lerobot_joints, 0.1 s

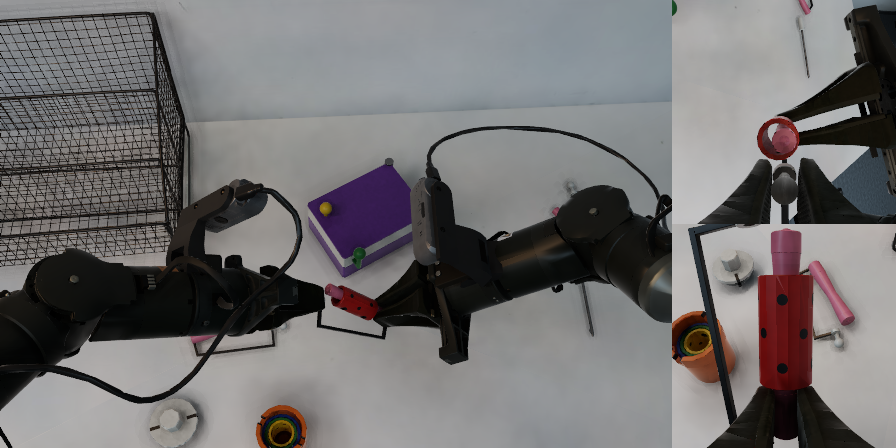R joints 11 89 -51 60 61 -106, 253 -73 172, -1 77 -63, 99 -8 -12, 11. L joints -29 80 -51 -68 41 23, 247 8 224, 20 -79 -58, -23 -61 76, 10. Camera 10 -6 783, 49 -3 -87, -6 -100 0
{"right_j1.pos": 11.1, "right_j2.pos": 88.7, "right_j3.pos": -50.5, "right_j4.pos": 60.2, "right_j5.pos": 60.8, "right_j6.pos": -105.6, "right_grip.pos": 11, "left_j1.pos": -28.6, "left_j2.pos": 79.9, "left_j3.pos": -51.1, "left_j4.pos": -68.1, "left_j5.pos": 41.4, "left_j6.pos": 23.0, "left_grip.pos": 10}

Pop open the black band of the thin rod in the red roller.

{"right_j1.pos": 10.8, "right_j2.pos": 88.4, "right_j3.pos": -50.4, "right_j4.pos": 59.9, "right_j5.pos": 59.9, "right_j6.pos": -105.1, "right_grip.pos": 0, "left_j1.pos": -30.0, "left_j2.pos": 76.7, "left_j3.pos": -46.9, "left_j4.pos": -68.6, "left_j5.pos": 41.5, "left_j6.pos": 23.4, "left_grip.pos": 4}
